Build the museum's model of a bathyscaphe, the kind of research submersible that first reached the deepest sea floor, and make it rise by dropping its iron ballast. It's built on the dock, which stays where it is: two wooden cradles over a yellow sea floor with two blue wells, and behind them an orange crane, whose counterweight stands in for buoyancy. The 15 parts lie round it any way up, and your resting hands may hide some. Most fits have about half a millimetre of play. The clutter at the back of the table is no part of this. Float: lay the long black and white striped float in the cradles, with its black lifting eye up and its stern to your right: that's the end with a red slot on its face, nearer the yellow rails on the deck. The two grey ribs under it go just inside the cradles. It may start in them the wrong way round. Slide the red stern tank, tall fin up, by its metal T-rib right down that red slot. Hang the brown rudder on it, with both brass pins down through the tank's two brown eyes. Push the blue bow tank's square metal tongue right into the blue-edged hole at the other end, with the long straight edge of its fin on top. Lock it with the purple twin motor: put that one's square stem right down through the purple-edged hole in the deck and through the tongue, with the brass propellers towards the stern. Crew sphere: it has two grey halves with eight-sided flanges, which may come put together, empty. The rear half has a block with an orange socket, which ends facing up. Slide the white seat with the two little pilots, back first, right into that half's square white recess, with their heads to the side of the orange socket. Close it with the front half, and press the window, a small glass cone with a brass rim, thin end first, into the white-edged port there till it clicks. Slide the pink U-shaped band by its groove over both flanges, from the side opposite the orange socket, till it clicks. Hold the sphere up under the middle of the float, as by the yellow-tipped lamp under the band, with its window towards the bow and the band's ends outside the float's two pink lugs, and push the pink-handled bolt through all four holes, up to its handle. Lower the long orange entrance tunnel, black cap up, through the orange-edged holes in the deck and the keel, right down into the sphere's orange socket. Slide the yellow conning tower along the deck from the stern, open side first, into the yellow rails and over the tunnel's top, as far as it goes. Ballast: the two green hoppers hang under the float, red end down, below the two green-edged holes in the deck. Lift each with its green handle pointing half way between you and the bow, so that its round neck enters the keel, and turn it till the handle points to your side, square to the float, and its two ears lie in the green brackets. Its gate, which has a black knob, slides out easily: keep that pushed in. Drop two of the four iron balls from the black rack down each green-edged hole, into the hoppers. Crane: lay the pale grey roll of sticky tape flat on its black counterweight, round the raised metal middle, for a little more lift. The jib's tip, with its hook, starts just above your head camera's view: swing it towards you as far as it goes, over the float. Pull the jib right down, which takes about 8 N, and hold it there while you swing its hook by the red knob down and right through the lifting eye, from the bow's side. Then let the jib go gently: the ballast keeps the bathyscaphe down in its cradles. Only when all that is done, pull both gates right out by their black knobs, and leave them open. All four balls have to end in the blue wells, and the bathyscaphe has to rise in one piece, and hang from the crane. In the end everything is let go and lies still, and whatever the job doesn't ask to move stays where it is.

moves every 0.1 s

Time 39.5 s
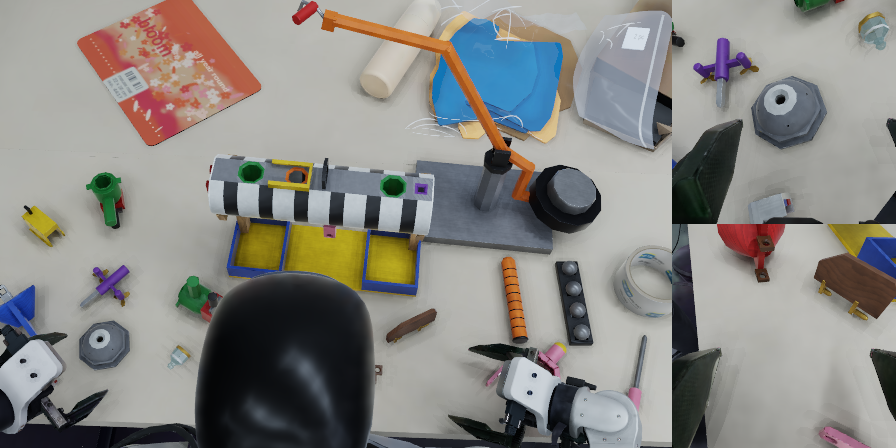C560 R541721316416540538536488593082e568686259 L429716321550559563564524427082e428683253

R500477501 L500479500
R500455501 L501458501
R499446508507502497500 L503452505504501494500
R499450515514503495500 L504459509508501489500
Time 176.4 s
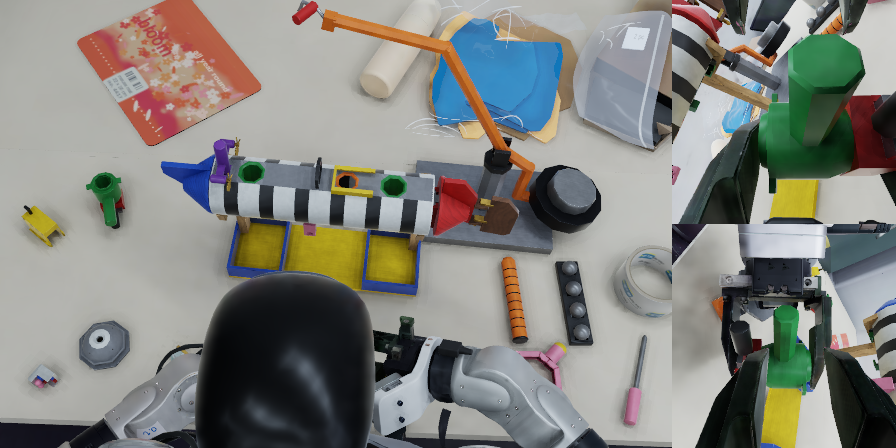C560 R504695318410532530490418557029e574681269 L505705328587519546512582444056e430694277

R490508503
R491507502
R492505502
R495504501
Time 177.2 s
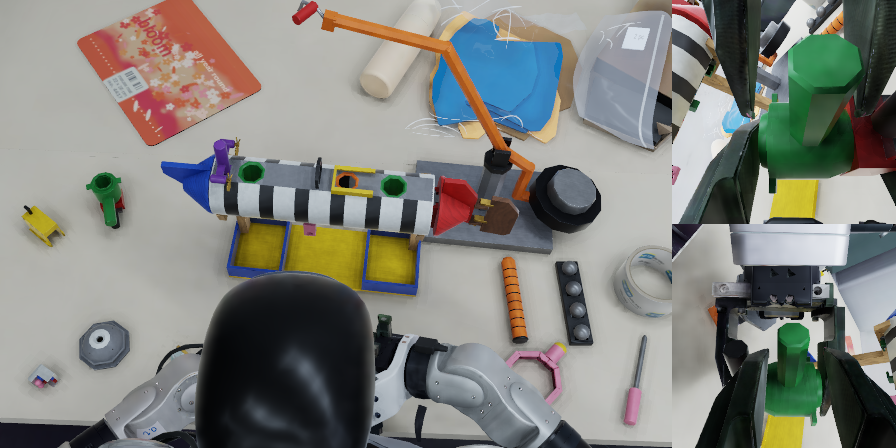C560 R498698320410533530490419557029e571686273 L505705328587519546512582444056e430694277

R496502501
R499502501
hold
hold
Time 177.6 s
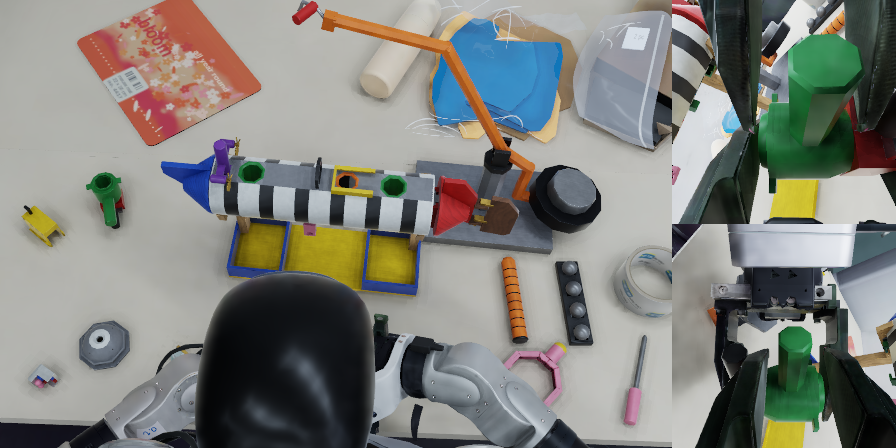C560 R497699320411533530489419558029e571687274 L505705328587519546512582444056e430694277

hold
R500500500501500499494
R500500500501500499494
R499500500500500500488
R499500500500500500488
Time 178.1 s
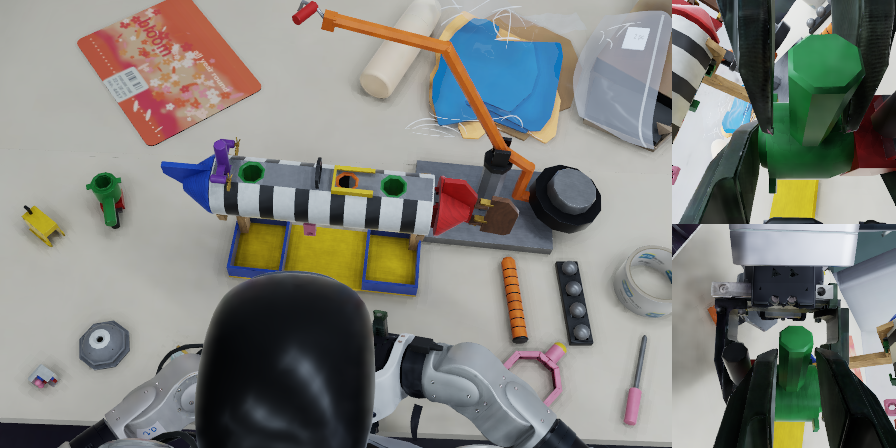C560 R497699320411534530489419557019e571687274 L505705328587519546512582444056e430694277

R500500500500500500490
R500500500500501500492
R500500500500501500495
R500500500500500500495
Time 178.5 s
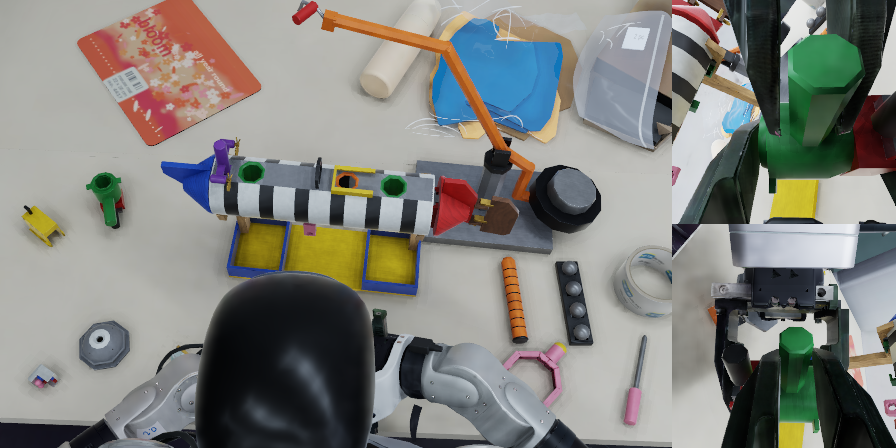C560 R497699320411534531489419557015e571687274 L505705328587519546512582444056e430694277

R500500500500500500504
hold
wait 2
L500500501500500500514
L500500501500500500510
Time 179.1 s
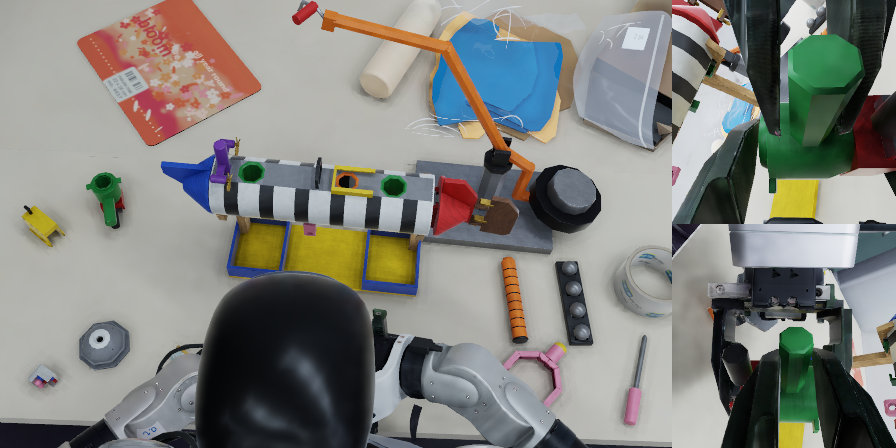C560 R497699320411534531489419557015e571687274 L505705328587519546512582444063e430694277

L500500500500500500505
hold
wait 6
L492498496
L483496491
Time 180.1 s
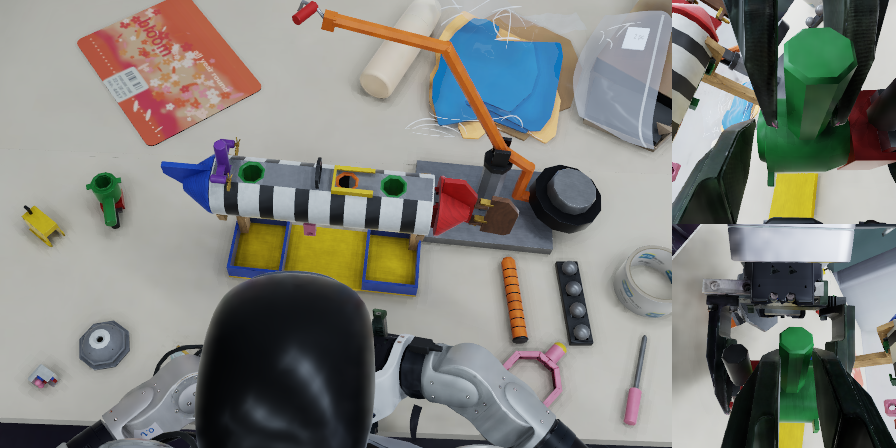C560 R497699320411534531489419557015e571687274 L503705327586520546511582444066e429692276

L477494489
L477491490
L480492495497501495500
L482492499493502493500
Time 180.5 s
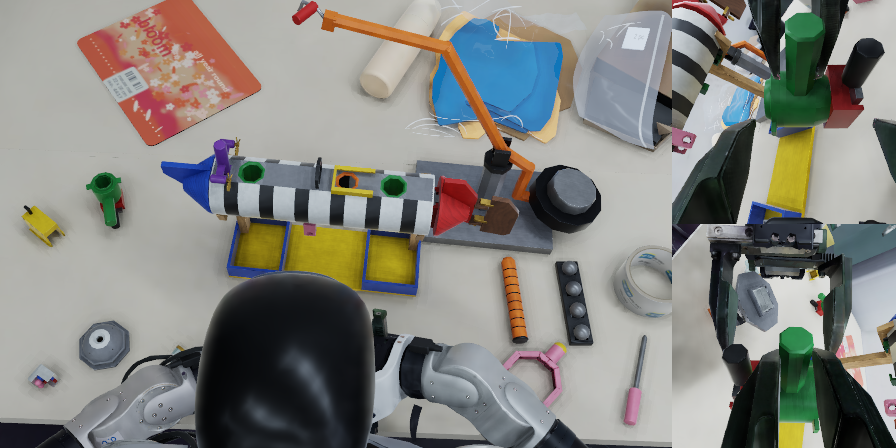C560 R497699320411534531489419557015e571687274 L495703324587519545512581442066e424685272

L486495502487502490500
L490498500482503488500
L493498500480503487500
L494499500480503487500
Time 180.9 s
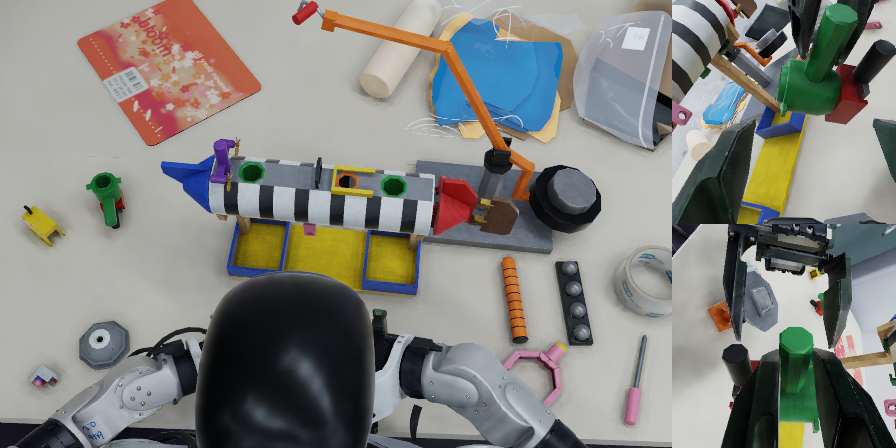C560 R497699320411534531489419557015e571687274 L493702324591516538518568429066e423684273

L495499500480503487500
L495498500480503487500
L495497501480503487500
L494497503480503486500
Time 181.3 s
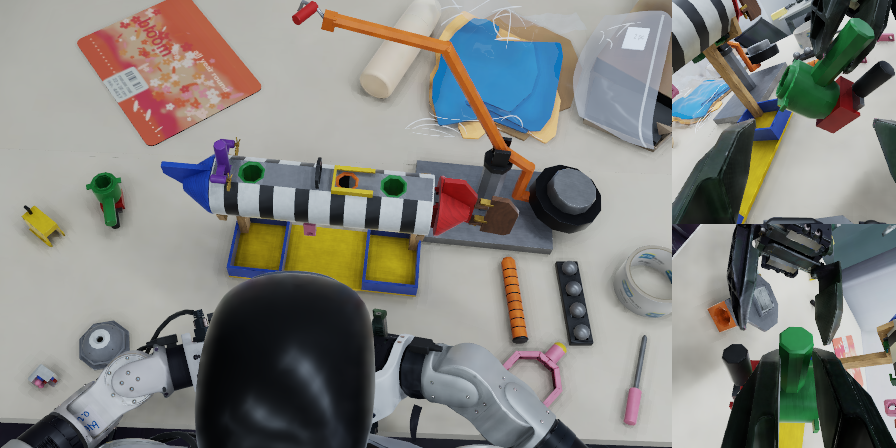C560 R497699320411534531489419557015e571687274 L492701323595509530523543413066e423684276

L494498506480503486500
L494498508479503487500
L494498510479503487500
L494499511479503488500
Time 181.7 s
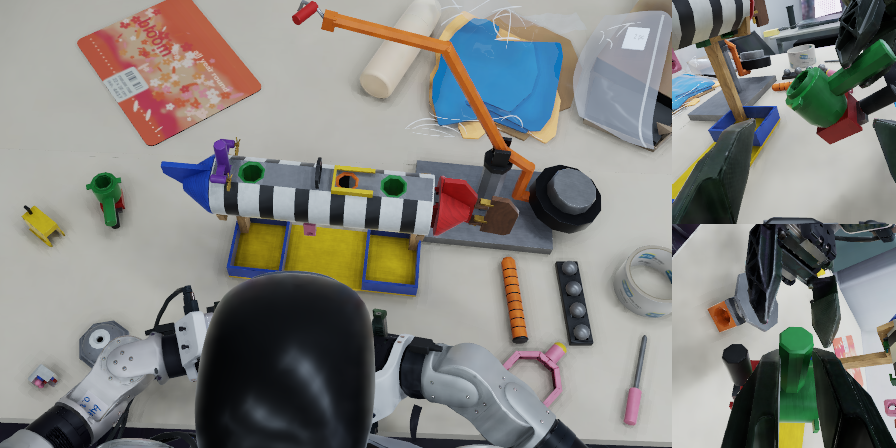C560 R497699320411534531489419557015e571687274 L490700325597500523523517404066e424686279

L494499513479503487500
L493498514479503488500
L493498516479503488500
L493498517480503488500
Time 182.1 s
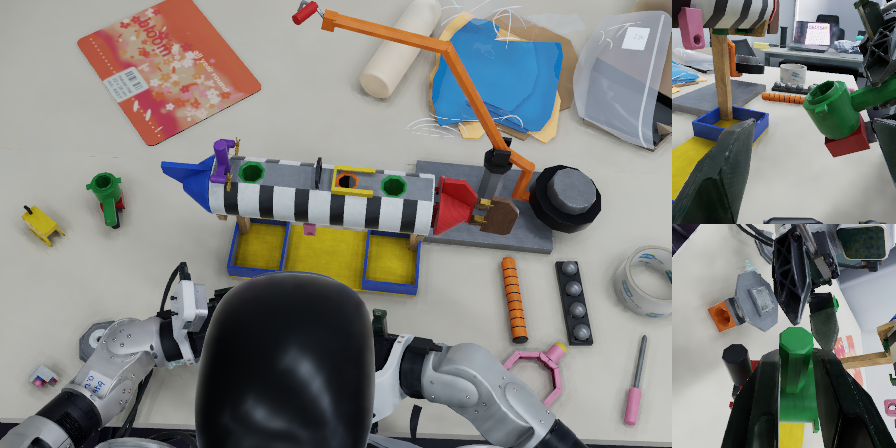C560 R497699320411534531489419557015e571687274 L489698330598491519519491402066e426688283

L494498519480502487500
L494499521479502487500
L493498522479503487500
L493498523479503488500
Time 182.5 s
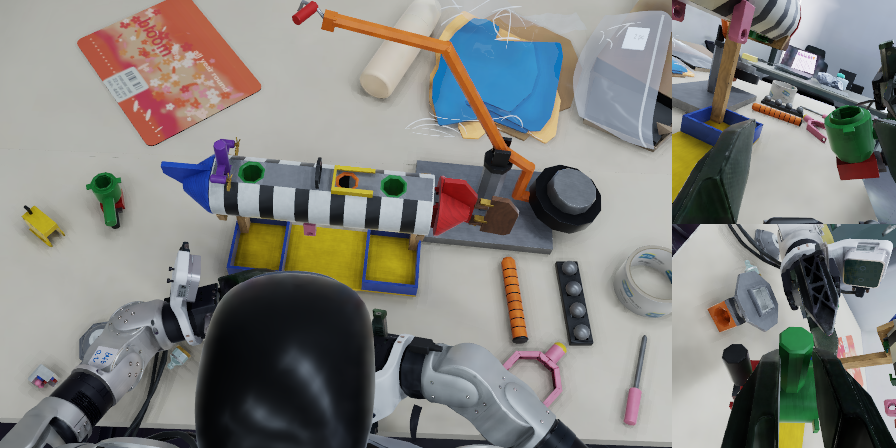C560 R497699320411534531489419557015e571687274 L489697335597481518512468406066e429690288

L493498524481503488500
L494498522483502490500
L494499519486501492500
L494499515489501493500
